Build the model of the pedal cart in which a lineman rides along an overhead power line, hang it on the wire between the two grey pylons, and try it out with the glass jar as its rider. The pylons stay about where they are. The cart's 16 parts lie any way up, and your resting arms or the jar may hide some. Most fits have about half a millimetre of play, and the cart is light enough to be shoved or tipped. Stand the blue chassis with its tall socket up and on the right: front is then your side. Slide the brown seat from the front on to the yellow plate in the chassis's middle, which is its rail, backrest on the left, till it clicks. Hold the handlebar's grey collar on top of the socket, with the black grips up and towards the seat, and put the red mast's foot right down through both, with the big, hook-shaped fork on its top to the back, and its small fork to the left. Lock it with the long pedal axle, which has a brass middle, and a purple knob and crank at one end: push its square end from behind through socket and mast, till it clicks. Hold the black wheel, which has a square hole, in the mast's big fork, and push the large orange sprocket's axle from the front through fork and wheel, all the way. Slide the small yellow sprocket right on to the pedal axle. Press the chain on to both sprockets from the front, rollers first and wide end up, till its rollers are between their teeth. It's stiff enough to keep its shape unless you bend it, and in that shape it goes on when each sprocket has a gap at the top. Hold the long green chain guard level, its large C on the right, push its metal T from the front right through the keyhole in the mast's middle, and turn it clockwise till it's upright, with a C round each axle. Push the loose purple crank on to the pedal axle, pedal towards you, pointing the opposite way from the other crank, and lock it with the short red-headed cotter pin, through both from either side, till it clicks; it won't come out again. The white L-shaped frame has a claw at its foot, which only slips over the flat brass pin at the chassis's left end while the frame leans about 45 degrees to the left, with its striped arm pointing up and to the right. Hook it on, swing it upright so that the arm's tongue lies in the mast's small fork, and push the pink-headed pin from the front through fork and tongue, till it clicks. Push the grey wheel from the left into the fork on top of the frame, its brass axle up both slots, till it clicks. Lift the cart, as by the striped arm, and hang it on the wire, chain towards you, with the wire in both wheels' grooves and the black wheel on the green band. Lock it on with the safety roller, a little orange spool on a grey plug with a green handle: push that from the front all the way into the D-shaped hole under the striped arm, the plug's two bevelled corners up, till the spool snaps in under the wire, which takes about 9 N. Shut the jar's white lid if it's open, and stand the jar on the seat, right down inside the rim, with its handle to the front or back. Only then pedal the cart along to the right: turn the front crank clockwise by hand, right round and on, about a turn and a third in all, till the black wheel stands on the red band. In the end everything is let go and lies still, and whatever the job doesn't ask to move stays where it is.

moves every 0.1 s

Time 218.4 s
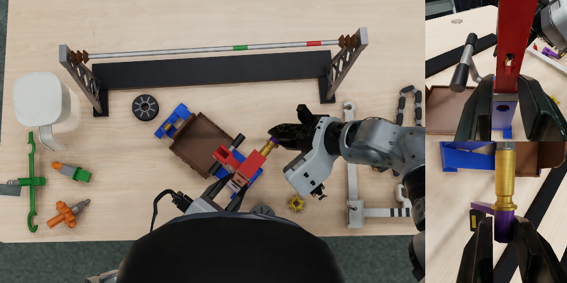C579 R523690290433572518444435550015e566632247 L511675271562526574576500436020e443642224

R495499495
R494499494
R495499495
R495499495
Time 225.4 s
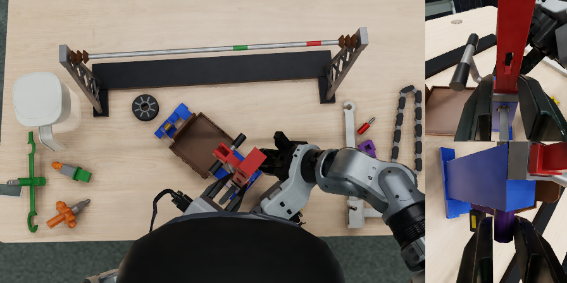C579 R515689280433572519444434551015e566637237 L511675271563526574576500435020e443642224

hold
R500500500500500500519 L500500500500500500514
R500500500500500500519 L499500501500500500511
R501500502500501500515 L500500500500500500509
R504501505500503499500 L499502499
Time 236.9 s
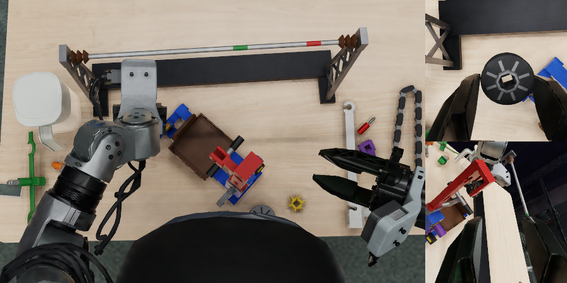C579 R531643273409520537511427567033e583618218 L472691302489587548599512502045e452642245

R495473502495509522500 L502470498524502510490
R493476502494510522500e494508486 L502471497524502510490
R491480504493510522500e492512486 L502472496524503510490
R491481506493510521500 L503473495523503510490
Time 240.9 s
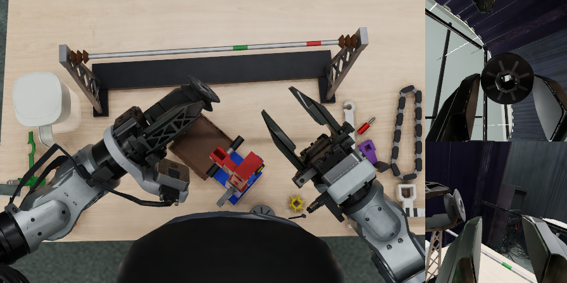C579 R518626288435468569576481563033e570635217 L497630291580472553490581558045e429623238

L516485509510499520490
L516486509510498521490
L511489506507499514490
L509491505506498511490
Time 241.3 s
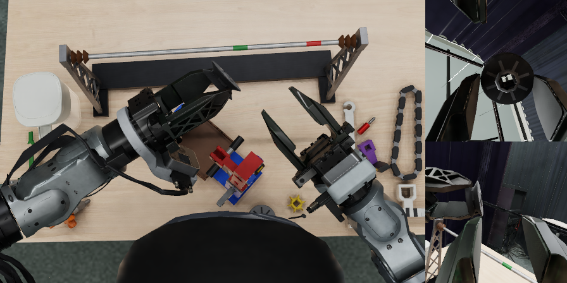C579 R518626288435468569576481563033e570635217 L503626294585488551471569566045e429619243

L508491507505498510490
L509489507506498511490
L507491506505498509490
L506492505505498507490
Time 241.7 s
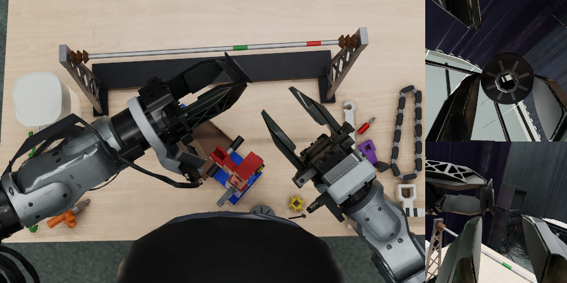C579 R518626288435468569576481563033e570635217 L507625296585496552461562568045e430617246

L505492505504498506490
L505491505504499505490
L504492504504499504490
L503492504504499503490
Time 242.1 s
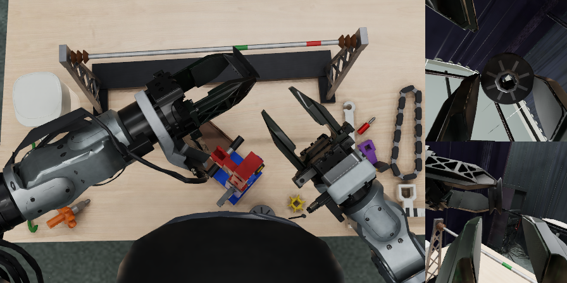C579 R518626288435468569576481563033e570635217 L508624297585501552457558569045e430616248

L503492504504499503490
L502492503503499502490
L500493502
L499493501
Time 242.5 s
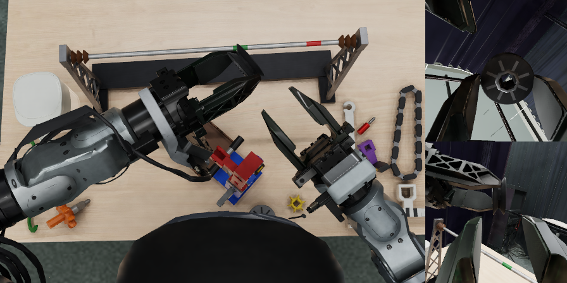C579 R518626288435468569576481563033e570635217 L509624297585503553454555570045e431616249

L499493502
L499493502
L499493502
L499493502
L499493502
L499493502
L499493502
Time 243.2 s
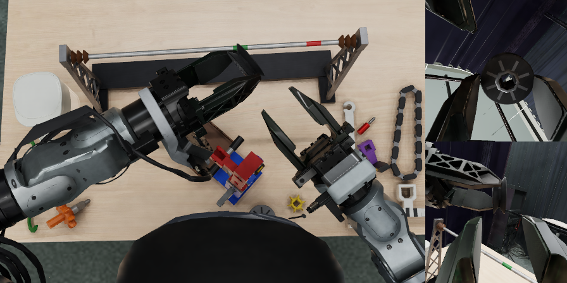C579 R518626288435468569576481563033e570635217 L509623297585503553454555570045e431616249

L499494502
L499496501
L499497500
L500498500
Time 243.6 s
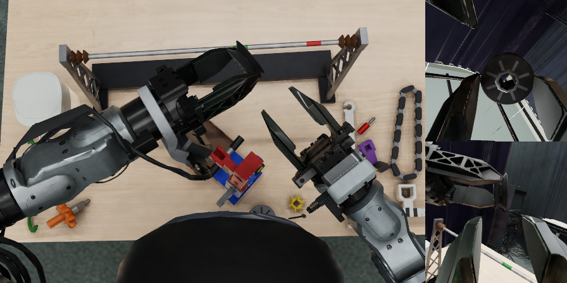C579 R518626288435468569576481563033e570635217 L509622298585502553454554571045e431616249

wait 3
R496497505
R491495509501501500500
R491497508
R492498507
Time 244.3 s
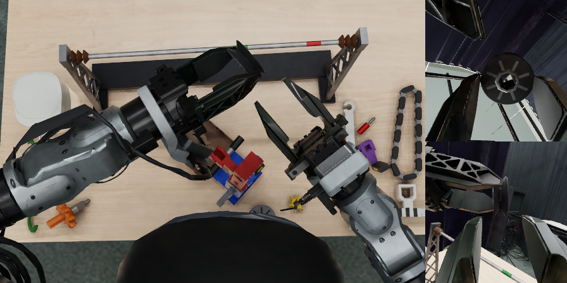C579 R516625290436467569576481562033e569636219 L509622298585501553454554571045e431616249

R493498507
R492497508
R493498507
R494498506
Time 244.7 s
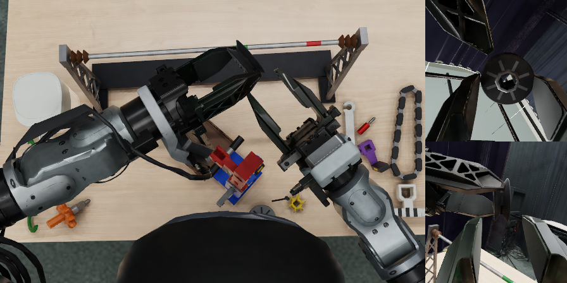C579 R514624293436467569576481562033e568637221 L509622298585501553454554571045e431616249

R494498506
R495497505
R495497504
R496498504
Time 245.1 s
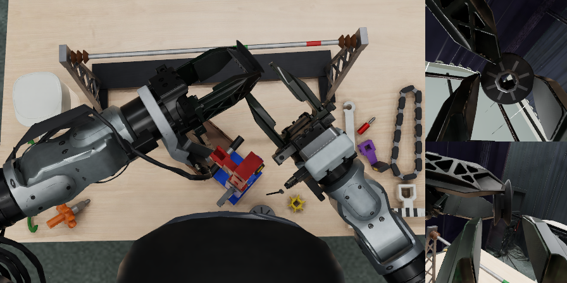C579 R512624294436467569576481562033e567638223 L509622298585501553454554571045e431616249

R497498503
R498499501
R499500501500500500466
R499499501500500500466
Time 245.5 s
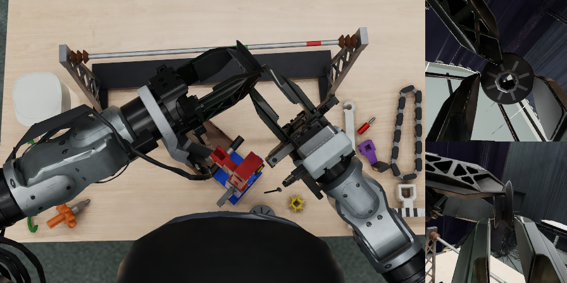C579 R512623295436467569576481562019e567638224 L509622298585501553454554571045e431616249

R499499501500500500481
R499499501500499500487
R499499501500499500487
R499499500501499499487
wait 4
L500500500500500500520
